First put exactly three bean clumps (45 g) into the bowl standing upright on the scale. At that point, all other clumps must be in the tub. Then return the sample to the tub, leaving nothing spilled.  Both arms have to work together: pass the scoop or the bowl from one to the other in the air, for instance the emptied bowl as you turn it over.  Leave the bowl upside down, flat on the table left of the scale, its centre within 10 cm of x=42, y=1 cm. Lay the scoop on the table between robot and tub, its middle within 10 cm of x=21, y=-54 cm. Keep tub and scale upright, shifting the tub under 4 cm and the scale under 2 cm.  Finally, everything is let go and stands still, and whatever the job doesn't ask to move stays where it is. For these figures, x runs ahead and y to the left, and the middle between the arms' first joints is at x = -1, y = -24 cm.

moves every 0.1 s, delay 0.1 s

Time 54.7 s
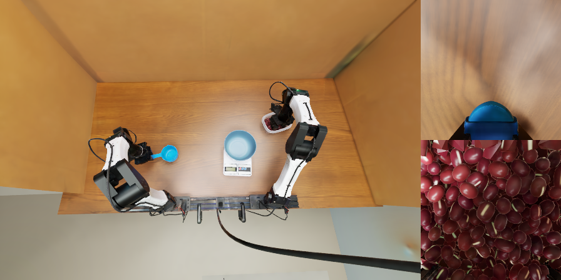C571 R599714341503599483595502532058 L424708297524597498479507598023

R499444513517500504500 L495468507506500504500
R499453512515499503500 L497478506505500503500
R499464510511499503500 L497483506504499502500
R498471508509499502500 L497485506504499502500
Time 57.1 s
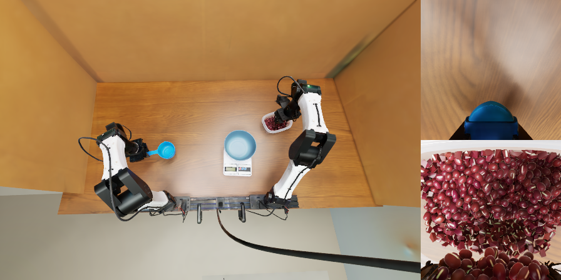C571 R598699344499600498596501530058 L423700299521598503479502598023

R468483481501510500500
R466484481502511500500
R465490478501513500500
R460494475500513501500
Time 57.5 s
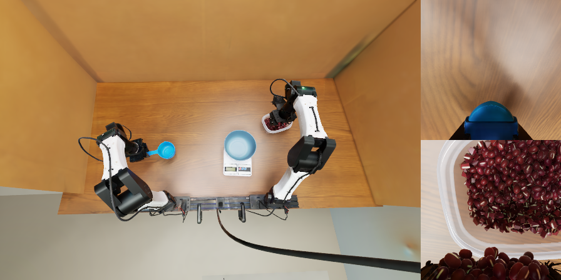C571 R588694337499600498598501522058 L423700299521598503479502598023

R471495483500511501500
R471497484501511500500
R468500481501512500500
R461501476501512500500
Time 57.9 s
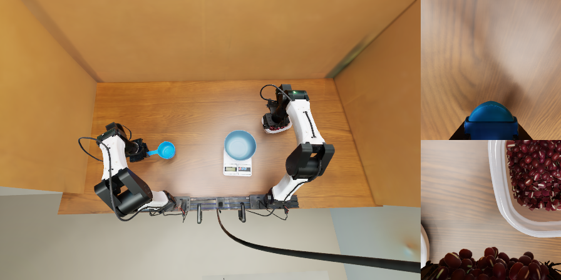C571 R578693331499600498599501513058 L423700299521598503479502598023

R470499483501510500500
R472498483501511500500
R469501480501512500500
R462501476501513500500
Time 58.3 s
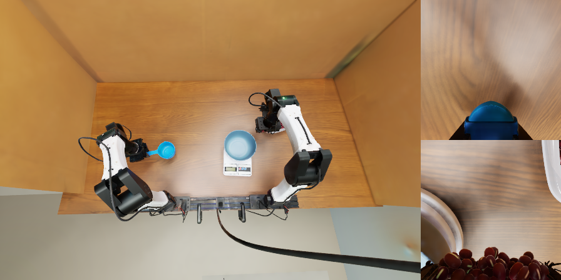C571 R567693326499600499600501506058 L423700299521598503479502598023

R472500482501511500500
R473501483502512500500
R470504480502513500500
R464505476501513500500
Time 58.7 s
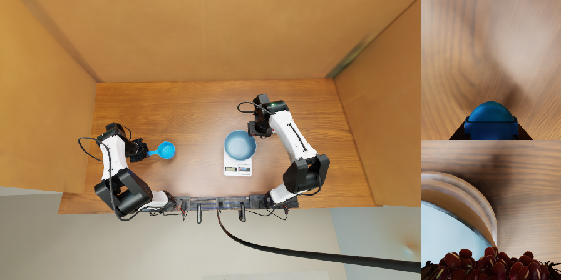C571 R557693320499600500600501498058 L423700299521598503479502598023

R465511477503514499500
R469519479504516498500
R479519481503514498500
R488526485503514496500
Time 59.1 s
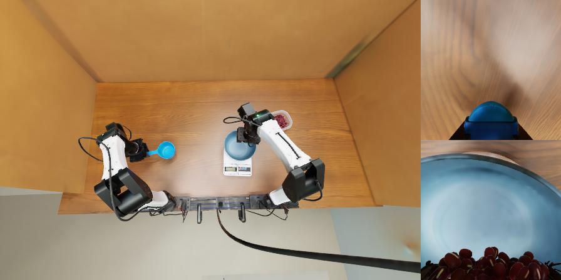C571 R544697313498600503599503489058 L423700299521598503479502598023

R493532491505513495500
R497534492504510495500
R502531492503508495500
R505523495502506495500
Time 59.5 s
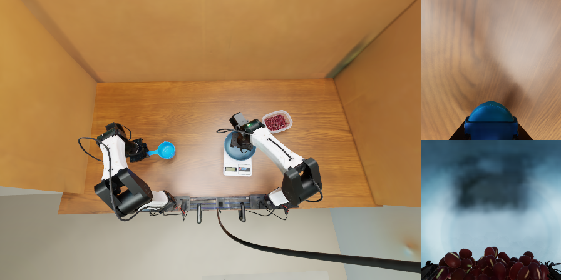C571 R541706312498600507598503480058 L423700299521598503479502598023

R505517496501504495500
R505512497501502495500
R505510497500501496500
R505510497500501496514 L506499501
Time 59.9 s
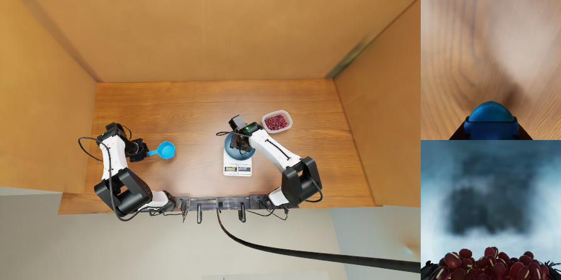C571 R541708312499600508597503478058 L423700299521598503479502598023

R504509497500501496512 L512497502500502500500
R504504497500501496506 L525494504500505500500
R505499496500501496500 L536492506499508500500
R504497497500501496500 L533494505499506500500
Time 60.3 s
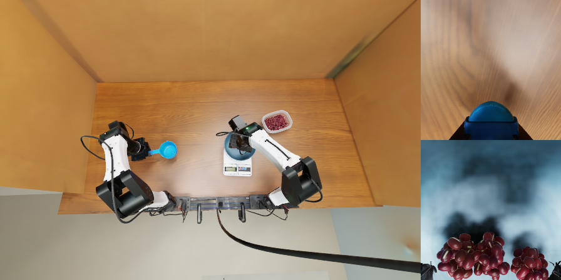C571 R541708312500600509597502477069 L429698301520598503486500599023

R502486498500500498500 L534494505499505499500
R500476500 L536493505498505499500
R497466506502500502500 L542491506498507499500
R494470509504500503500 L529493506500503499500
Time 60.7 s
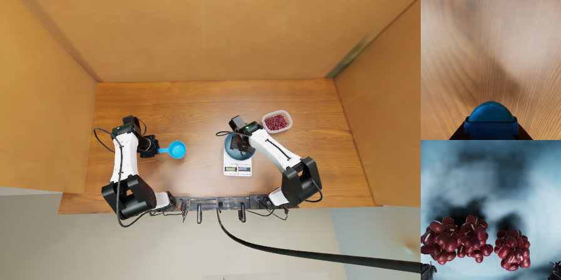C571 R543705309503600504597498477069 L441695302520598499496502600023

R490468507504500504495 L529493506500503499500
R486465502502500505495 L533492506500504499500
R483459501501500506494 L542490508499507499500
R483468502502500506494 L529493506499503499500
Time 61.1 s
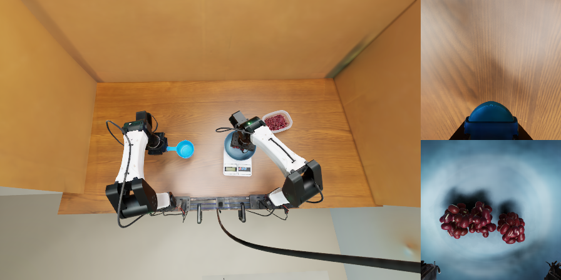C571 R541696309502600503597499477064 L451692305519598498505501600023

R477472499502500506494 L529493506499503499500
R473472494501501506494 L534494506498504499500
R466468493501501506494 L543492508498507499500
R474477496501502505494 L530498506498503499500
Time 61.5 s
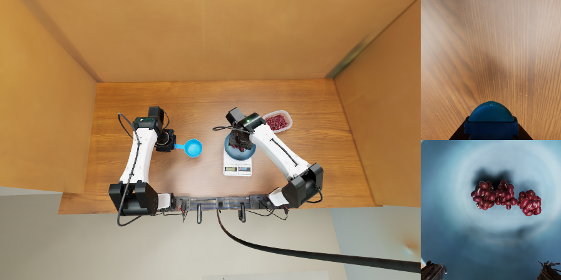C571 R535687308498600504598503479055 L462687307519598499513498599023

R473480495500502504494 L526502505496502499500
R471481492498502503494 L528502505495503499500
R465479492498501504494 L532500506496505499500
R472485495499502504494 L524503504496503499500
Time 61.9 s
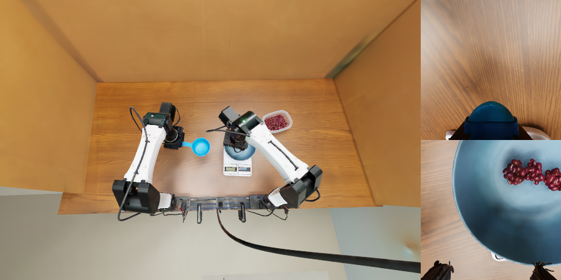C571 R526679305495600504598506479046 L471684309519598498520498598023

R477488496499502503494 L517505502496501499500
R480489495498502502494 L513506501495500500500
R479489496499502502494 L512506501495500500500
R481491496499502502494 L511507501496500500500
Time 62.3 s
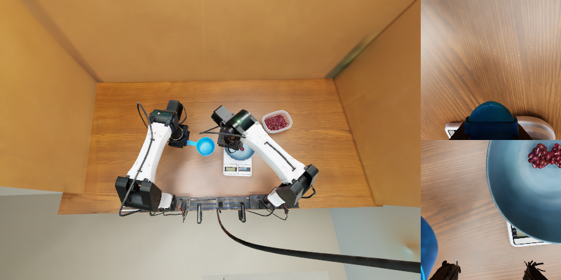C571 R521675304492600503597508479038 L475683310519598498522498598023

R484493497 L509507501496500500500
R486495498 L508508501496500500500
R487496498 L506508501496500500500
R487496498 L505509500496500500500
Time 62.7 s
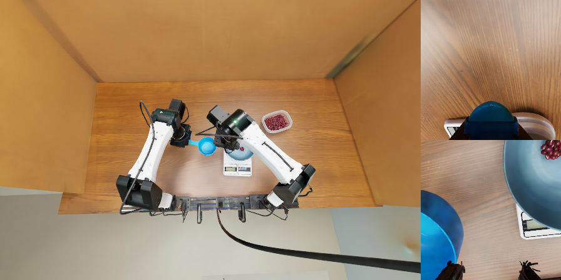C571 R518673303492600503597509478035 L476683310519598498522498597023

R487495498 L505509500496500500500
R488496498499501501500 L505509500496500500500
R490498499 L505509500496500500500
R493500499 L503507500497499500500
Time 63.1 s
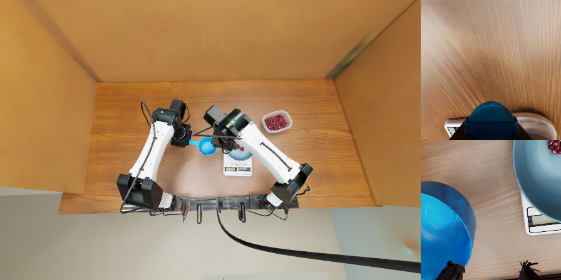C571 R515671302491600503597509477035 L477684310519598496523500597023

R494501500 L502503500
R494501499 L502501499
R494501499 L502501499
R494501500
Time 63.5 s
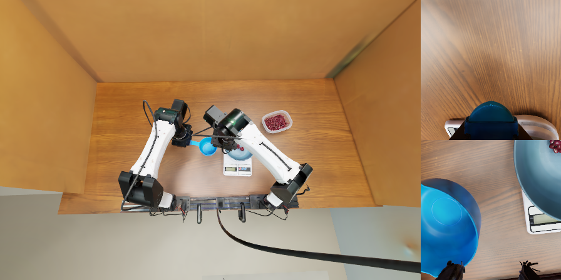C571 R515671302491600503597509477035 L477685310519598495522501598023

R496501500
R498500500
hold
hold
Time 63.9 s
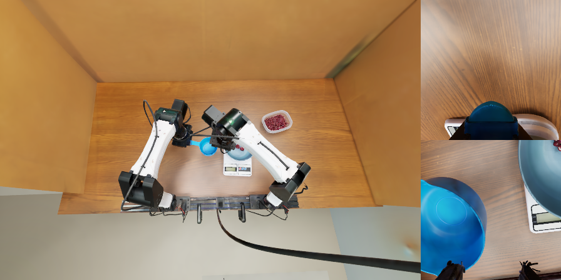C571 R514672302491600503597509477035 L477685310519598495522501598023

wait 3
R499503500
R497507499
R496515498
R495524497
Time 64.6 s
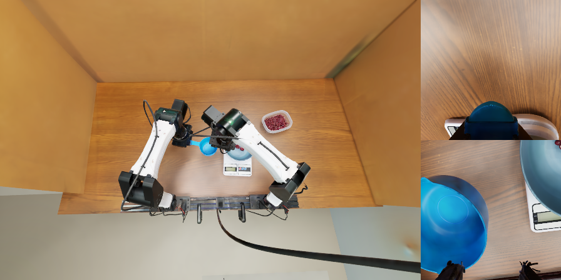C571 R513672302490599503597511477035 L477685310519598495522501598023

R498529495
R501527495
R502523495
R503518496
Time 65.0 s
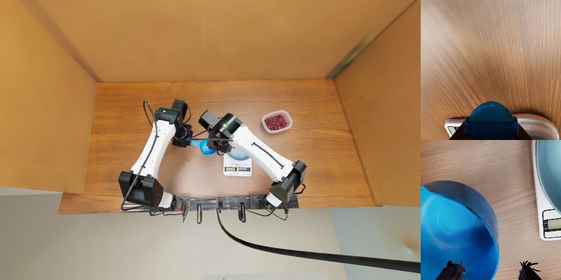C571 R511680302491600502597510477035 L477685310519598495522501598023

R503514496
R503512497
R504512497
R504513496
